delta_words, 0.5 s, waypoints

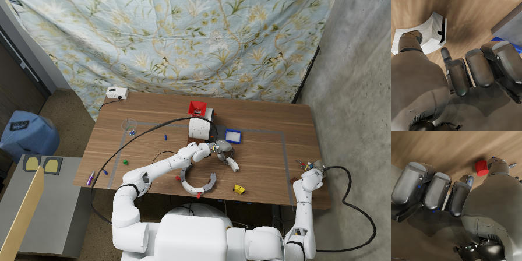R 678 1308 581, -19 94 27, -96 -12 -24, 36, tips -38 -150 234, -35 -197 235, -9 -152 134, 12 -153 130, 32 -157 124. L 212 1284 619, 22 97 -14, 56 -1 83, 40, tips -57 144 228, -56 195 230, -23 155 127, -2 156 126, 18 164 119. Camera 1329, 1 84 54, 100 -1 0

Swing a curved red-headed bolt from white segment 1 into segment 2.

R left 4 down 10 away 2 tipaway 0 close 1i500500500m500500500 L right 1 down 10 near 2 tipaway 0 open 4t500501500i500500500m500500500
